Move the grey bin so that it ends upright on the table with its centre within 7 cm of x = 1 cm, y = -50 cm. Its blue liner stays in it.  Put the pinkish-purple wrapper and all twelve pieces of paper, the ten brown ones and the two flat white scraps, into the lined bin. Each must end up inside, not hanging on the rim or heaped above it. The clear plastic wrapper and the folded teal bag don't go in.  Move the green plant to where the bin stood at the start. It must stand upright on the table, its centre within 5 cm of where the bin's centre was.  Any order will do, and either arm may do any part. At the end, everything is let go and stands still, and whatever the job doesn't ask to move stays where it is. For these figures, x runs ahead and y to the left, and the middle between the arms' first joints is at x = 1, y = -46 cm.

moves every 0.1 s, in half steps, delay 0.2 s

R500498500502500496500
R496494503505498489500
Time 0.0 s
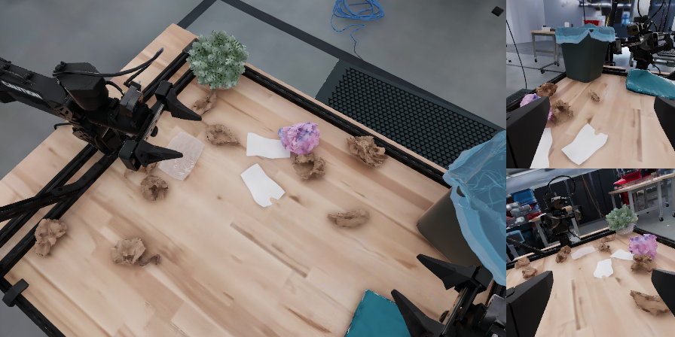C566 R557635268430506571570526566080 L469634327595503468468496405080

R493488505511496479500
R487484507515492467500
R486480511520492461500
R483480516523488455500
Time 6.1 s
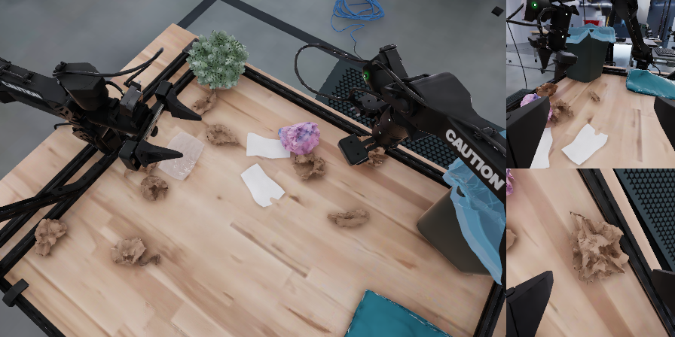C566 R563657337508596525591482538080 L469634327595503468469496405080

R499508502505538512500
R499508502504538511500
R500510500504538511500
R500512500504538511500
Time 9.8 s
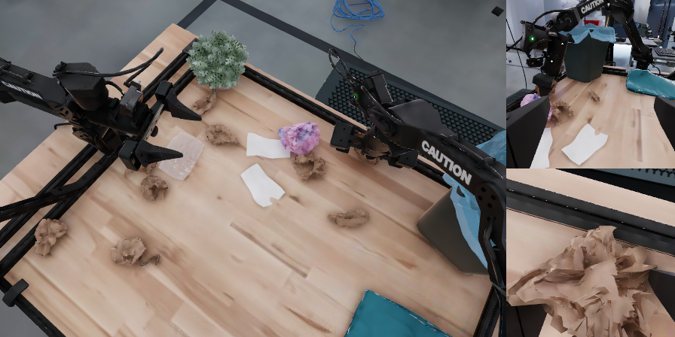C566 R564676341509596527595500469073 L469634327595503468469496405080

R499500502500500500487
R500500500500500500487
R500500500500500500487
R500502500500500500487
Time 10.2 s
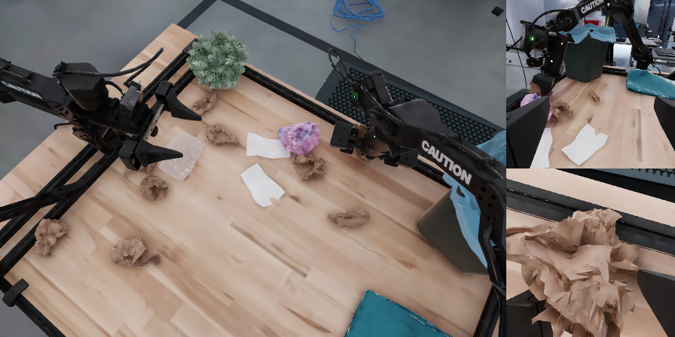C566 R564676341509596527595500469054 L469634327595503468469496405080

R500498500500500500487
R500500500500500500487
R500498500500500500487
R500500500500500500487
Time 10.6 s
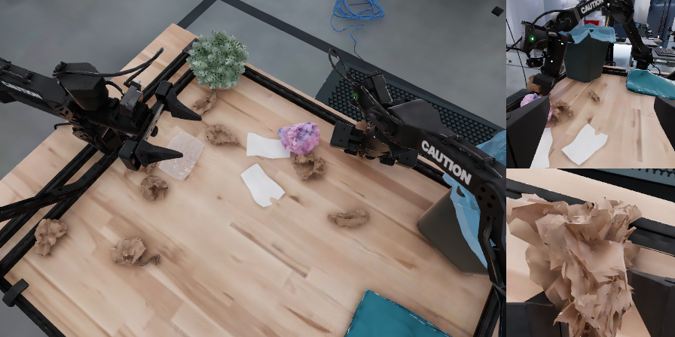C566 R564676341509596527595500469036 L469634327595503468469496405080

R500500500500500500487
R500502500500500500494
R500500500500500500494
R501500498500500500494
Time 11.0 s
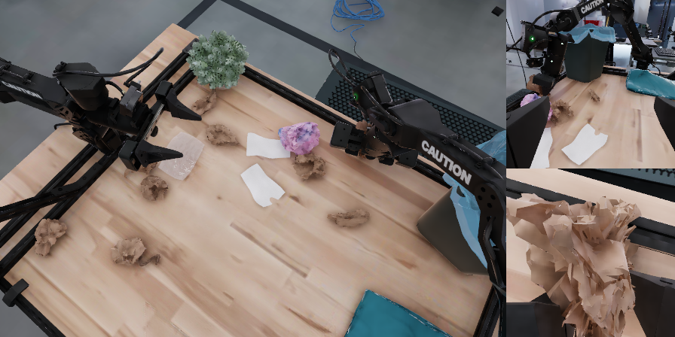C566 R564676341509596527595500469033 L469634327595503468469496405080

R500498500500500500504
hold
hold
hold
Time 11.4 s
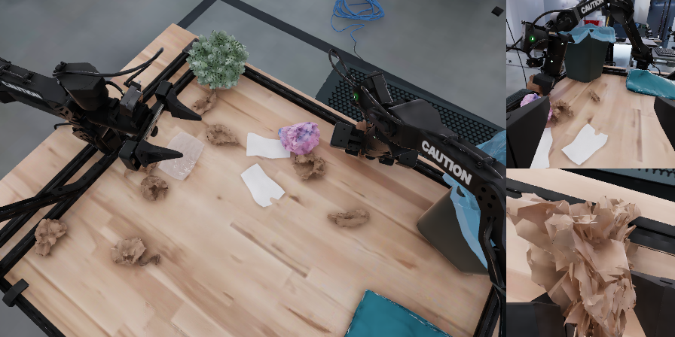C566 R564676341509596527595500469033 L469634327595503468469496405080

hold
R498484499
R498436495504496500500
R498374486508492497500
R502324470511488496500
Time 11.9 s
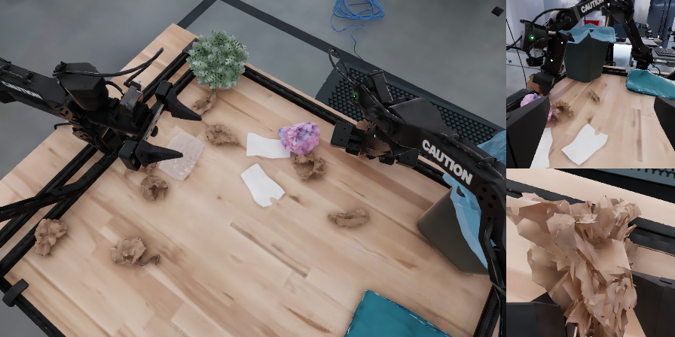C566 R564672341509596527595500469033 L469634327595503468469496405080

R508304448513488497500
R517308428511488496500
R519326422511488496500
R522364426509490496500
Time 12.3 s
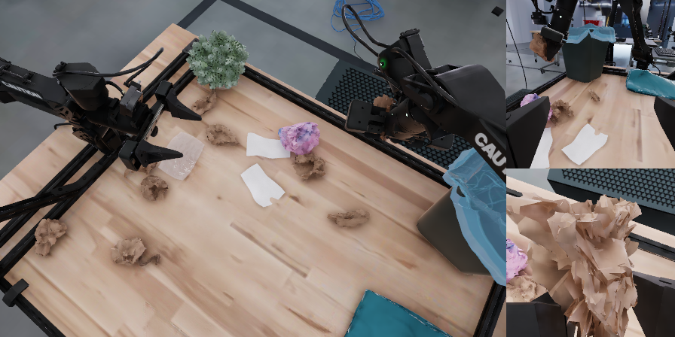C566 R565635332507593536597501477033 L469634327595503468469496405080

R516418447505494498500
R507468477
R502494496
hold
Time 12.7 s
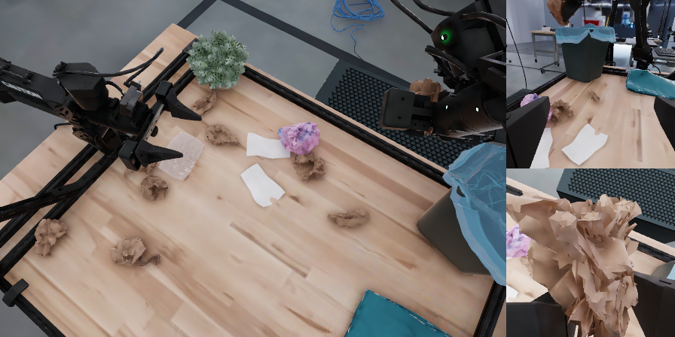C566 R567616322507591540598500482032 L469634327595503468469496405080

hold
hold
R516492490
R557476468501498498500
R601458437
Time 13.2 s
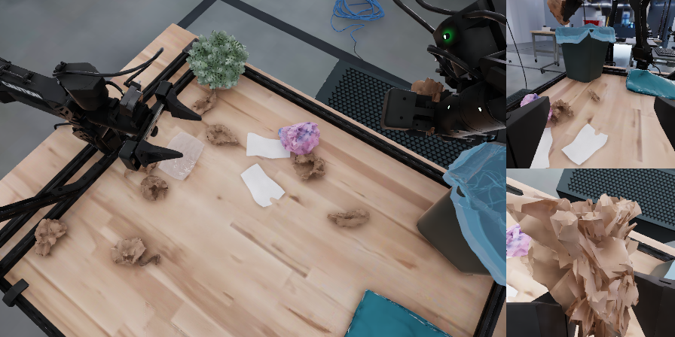C566 R568615322507591540598500482032 L469634327595503468469496405080

R622452410504496497500
R613458396504496497500
R588472401502496496500
R552486432501496498504
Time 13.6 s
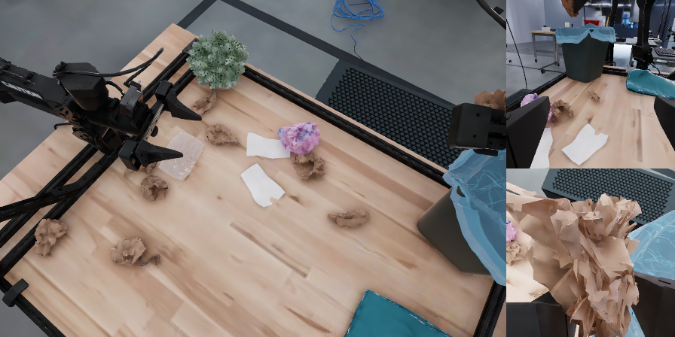C566 R591606306508590542599499485032 L469634327595503468469496405080

R522496471
R504500493
hold
hold
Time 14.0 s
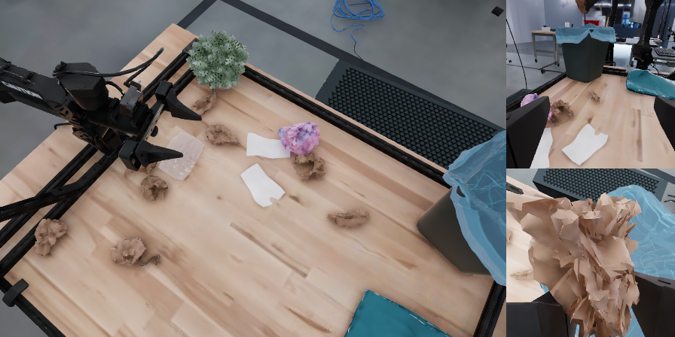C566 R597604298507590543599498487032 L469634327595503468469496405080

hold
R508516502496502500500
R523560503482502500500
R543610499467500503500
R553640489459500506500
R549630478464500509500
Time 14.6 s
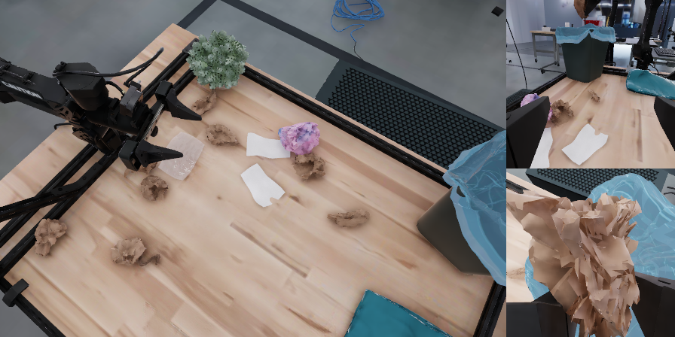C566 R600612298508593536599497485032 L469634327595503468469496405080

R531588478476500508500
R513538488489500504500
R501506498
hold
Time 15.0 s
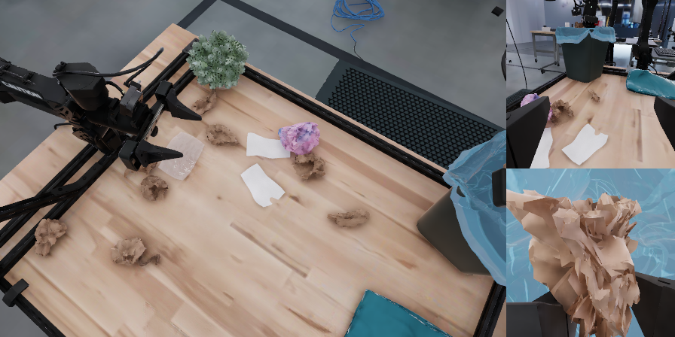C566 R609633294503599515599499486031 L469634327595503468469496405080

hold
hold
hold
R502488501502500501540
R500476500502500501540
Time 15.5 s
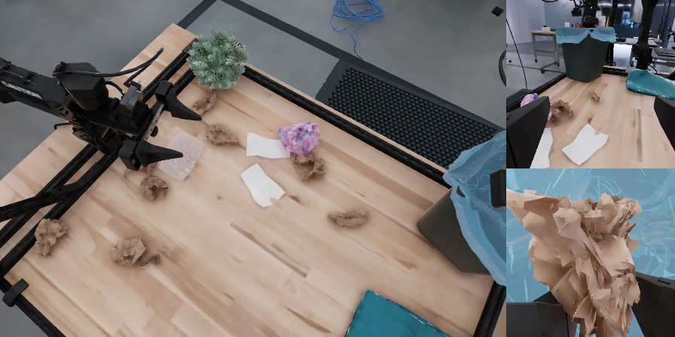C566 R608634294503599515599499486031 L469634327595503468469496405080

R500470500504500500538
R500470500504500500518
R500470500504500500507
R500468500
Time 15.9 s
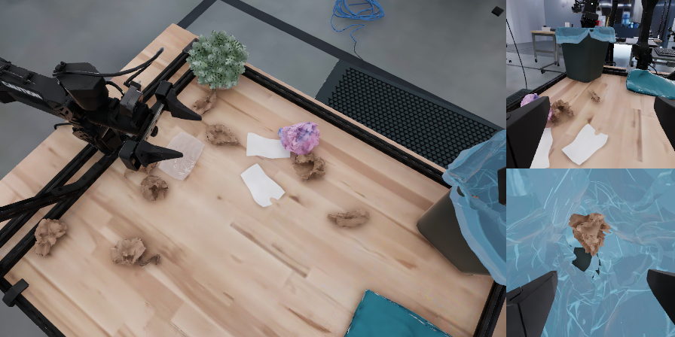C566 R609629294503599516599499486075 L469634327595503468469496405080

R498470499503500499500
R500474500504500500500
R500486500
R500496500
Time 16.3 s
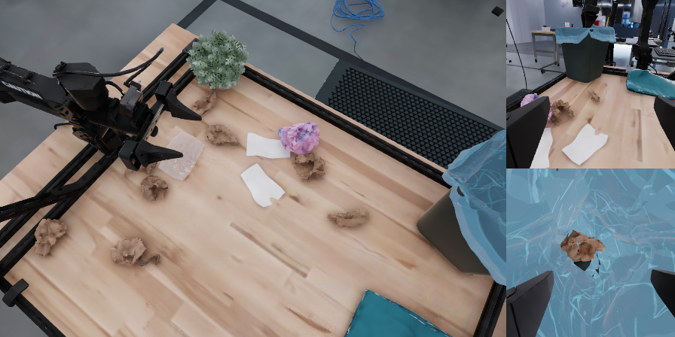C566 R609623294503598519599500485079 L469634327595503468469496405080

hold
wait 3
R483488507504486497500
R443464523513456496500
R399434536525422490500
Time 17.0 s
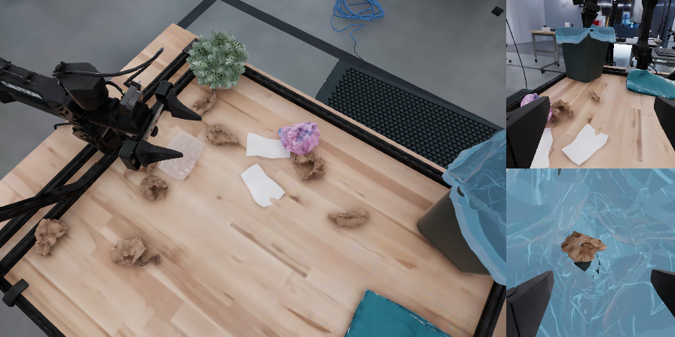C566 R608622295503598520599500488079 L469634327595503468469496405080

R372416531532406489500
R375418517534410490500
R415444504523438494500
R464474500511474496500
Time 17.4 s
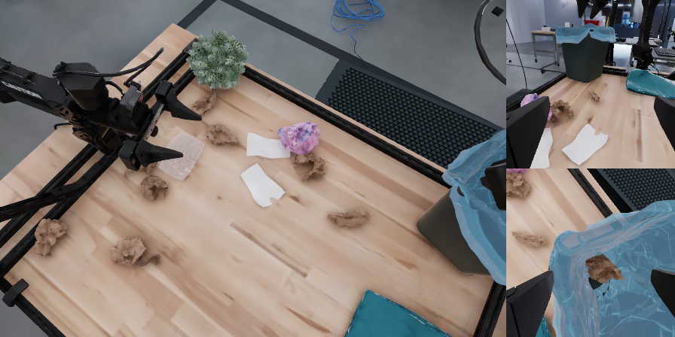C566 R585607300491592538589491544079 L469634327595503468469496405080

R493494501
hold
hold
hold
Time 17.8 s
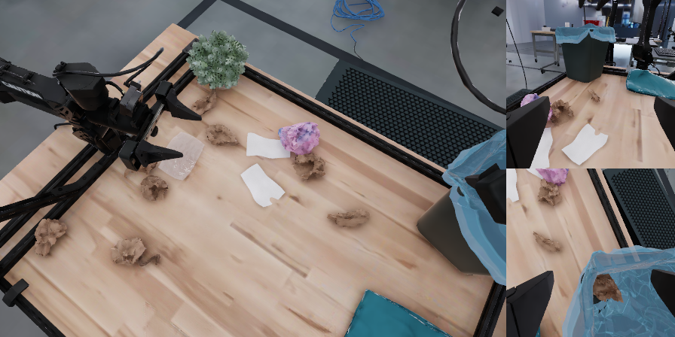C566 R580604300487590541583488554079 L469634327595503468469496405080

R487522512496490495500
R449574530485464486500
R403644540471434474500
R372698527462412465500
R369714498462406465500
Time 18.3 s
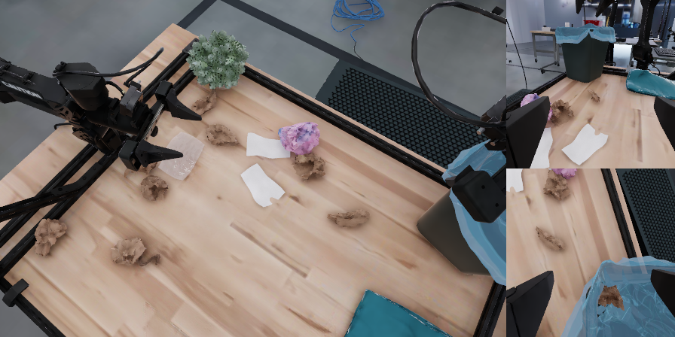C566 R573614304487594532573487567079 L469634327595503468469496405080

R391688472467416472500
R433624468478444482500
R474552485491476491500
R496510498
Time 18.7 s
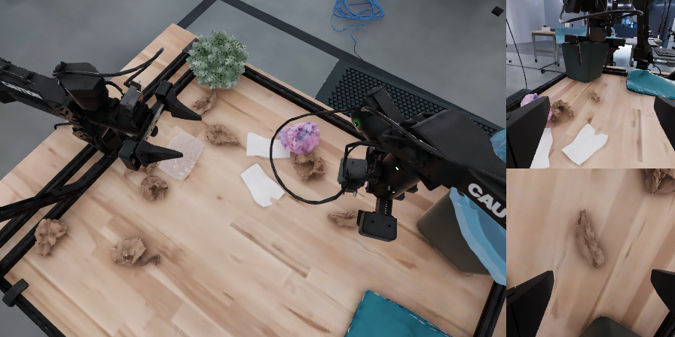C566 R549652302497600503520497598079 L469634327595503468469496405080

hold
hold
hold
hold
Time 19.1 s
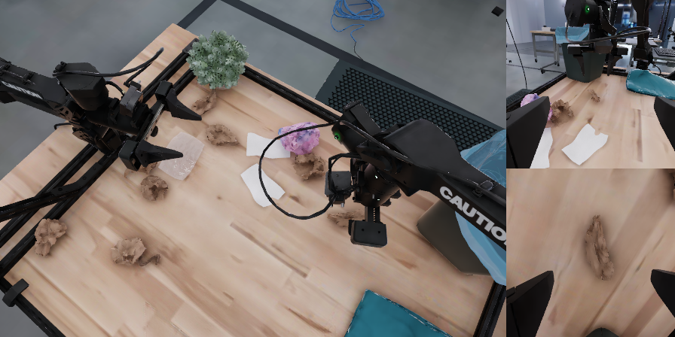C566 R548656301500600501514499599079 L469634327595503468469496405080

R499512502500496500500
R500546504500488500500
R503584504500478500500
R504602500500472500500
R506594496500474500500
R505564496498482499500
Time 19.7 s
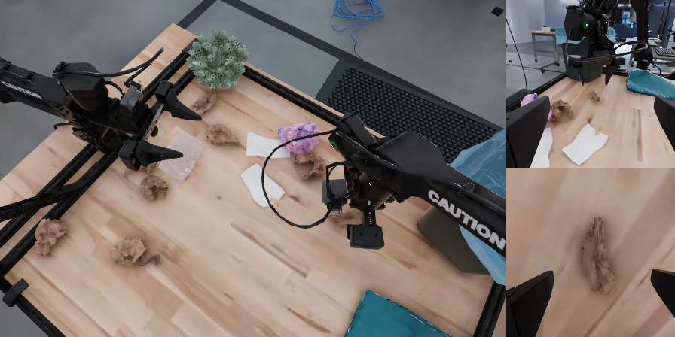C566 R548669302499600502501498600079 L469634327595503468469496405080

R504528497498492499500
R503508499
hold
hold
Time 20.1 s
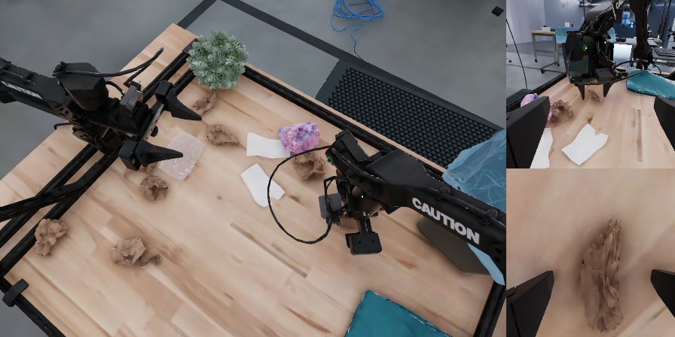C566 R549678301499600501493499600079 L469634327595503468469496405080

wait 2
R501502498500500500494
R500500500502500501494
R500498500500500500487
R500498500500500500487
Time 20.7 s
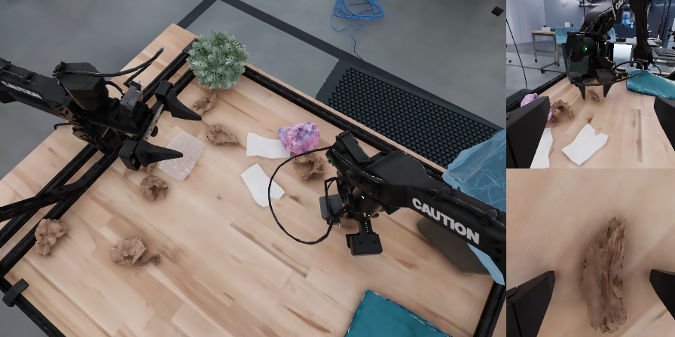C566 R549678301499600501493499600074 L469634327595503468469496405080

R499498502500500500487
R500502500500500500487
R500500500500500500487
R500500500500500500487
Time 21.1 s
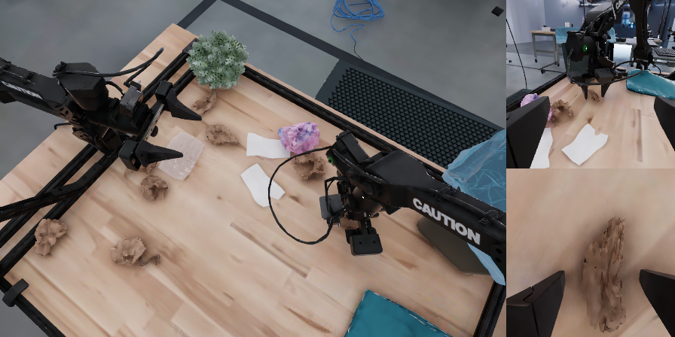C566 R549678301499600501493499600056 L469634327595503468469496405080

R500500500500500500487
R500500500500500500487
R499500502500500500487
R500500500500500500487
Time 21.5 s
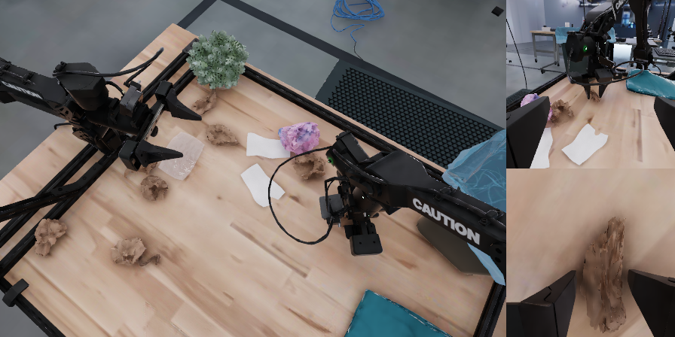C566 R549678301499600501493499600039 L469634327595503468469496405080

R500500500500500500487
R500500500500500500487
R500500500500500500487
R500500500500500500489
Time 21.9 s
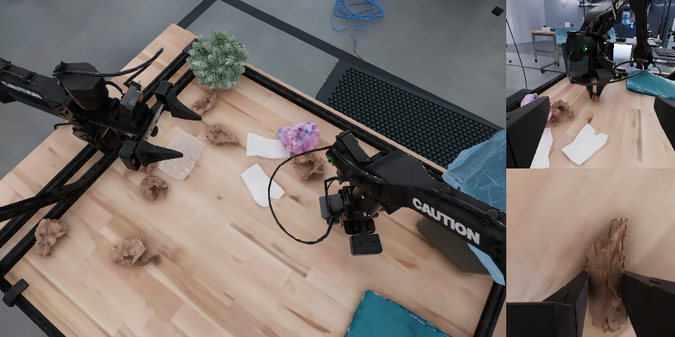C566 R549678301499600501493499600019 L469634327595503468469496405080

R500500500500500500490
R500500500500500500494
R500500500500500500494
R500500500500500500494
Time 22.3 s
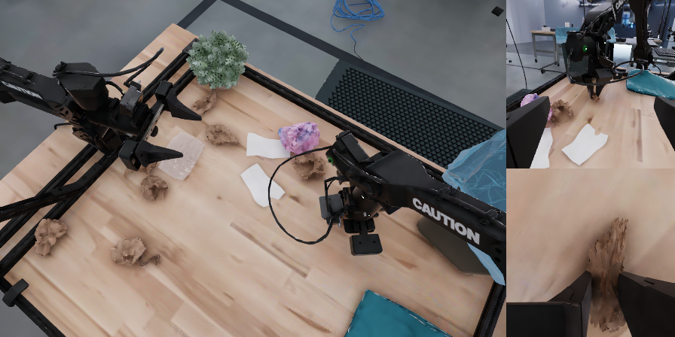C566 R549678301499600501493499600018 L469634327595503468469496405080

R500500500500500500504
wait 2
R499482506504506502500
R502432523511518505500
R508368542518536509500
R519312546527548514500
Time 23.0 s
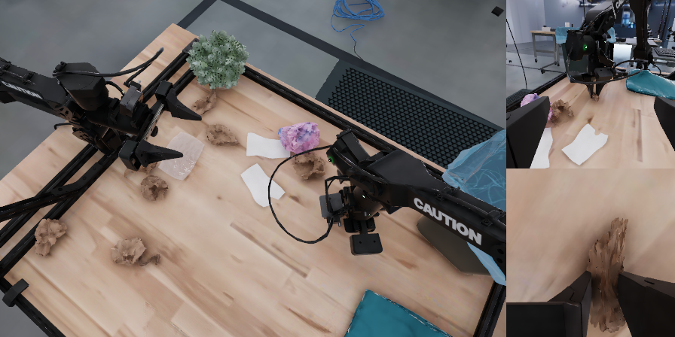C566 R548673303497600504498496600018 L469634327595503468469496405080

R537284528528556519500
R550278503529558522500
R557298480526554520500
R551342465520544517500
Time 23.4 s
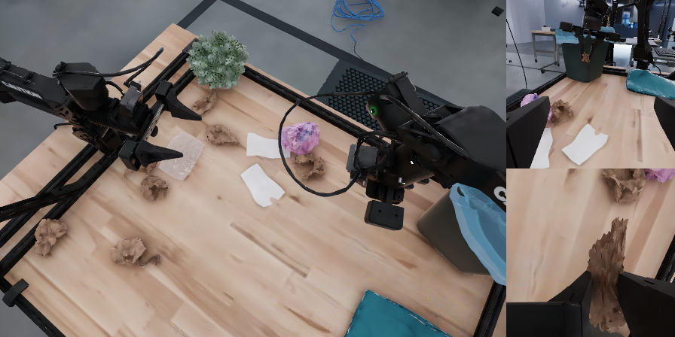C566 R555632309491597524536480591018 L469634327595503468469496405080

R535402471514526512500
R515462488506510505500
R503492499
hold
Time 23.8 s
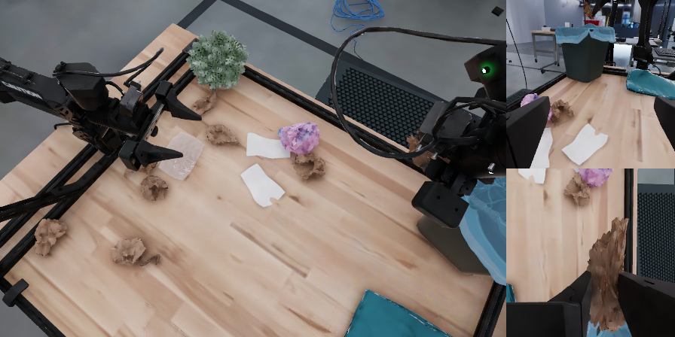C566 R562609304489593536556475579018 L469634327595503468469496405080

hold
hold
R516500499499508502500
R558498496497532510500
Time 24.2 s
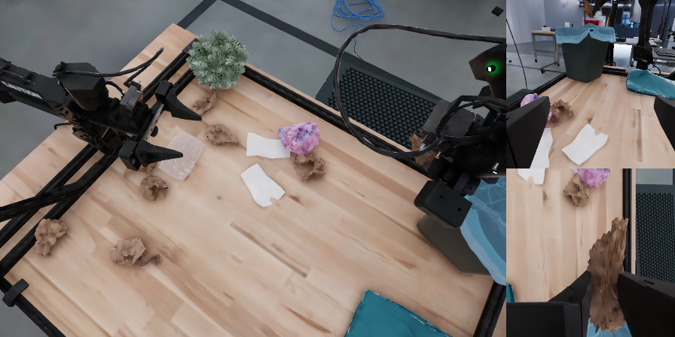C566 R562609304489593536556475579018 L469634327595503468469496405080

R603496487495558518500
R629494476495576522500
R627496466496578525500
R607498462498568521500
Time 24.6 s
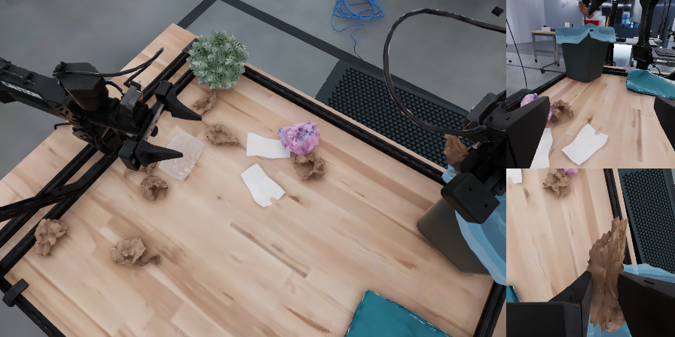C566 R577609303492593537577482562018 L469634327595503468469496405080

R566500471499544515500
R524500488499518506500
R504500497
hold
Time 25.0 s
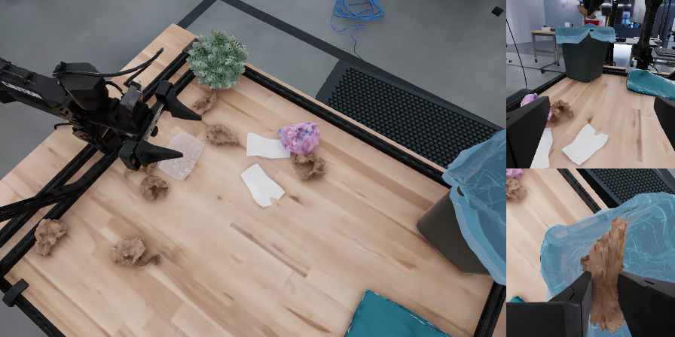C566 R595608297496592538596494526018 L469634327595503468469496405080

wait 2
R519530507492516503500
R563598514476548508500
R597652509463576510500
R583634495470566507500
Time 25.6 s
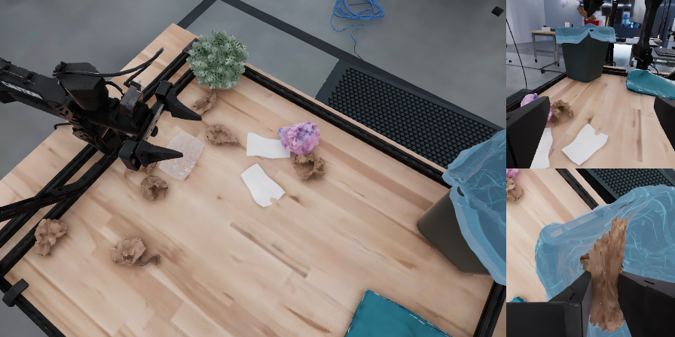C566 R598613297497594534598496519018 L469634327595503468469496405080

R538564492486532502500
R508512497497506501500
hold
hold
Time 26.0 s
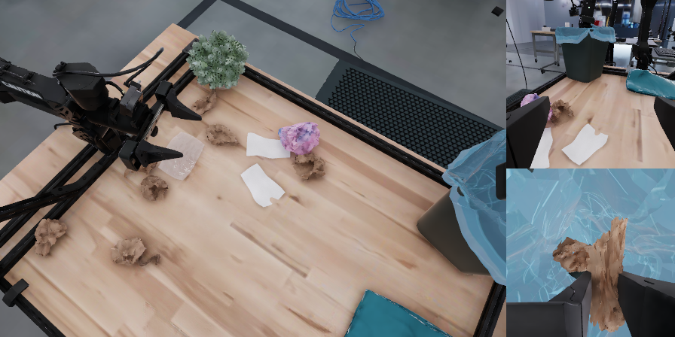C566 R611633297503598518599500484018 L469634327595503468469496405080

hold
hold
R498490499500500500540
R500476500500500500540
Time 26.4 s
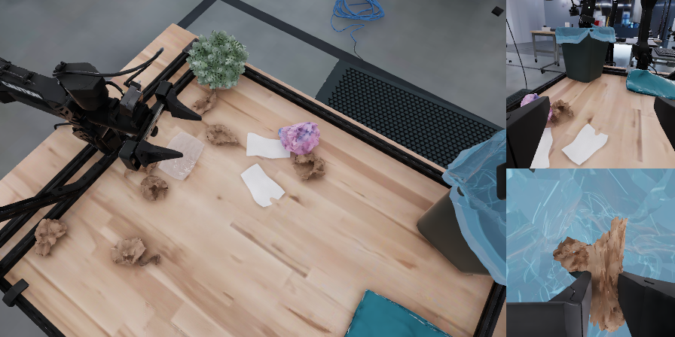C566 R611633297503598518599500484018 L469634327595503468469496405080

R500468500500500500540
R500470500500500500532
R500470500500500500519
R500470500500500500508
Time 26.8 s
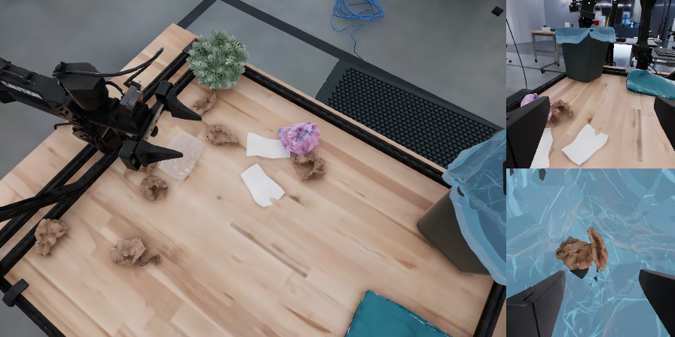C566 R611628297503598518599500484071 L469634327595503468469496405080

R498470499
R500474500
R500486500
hold
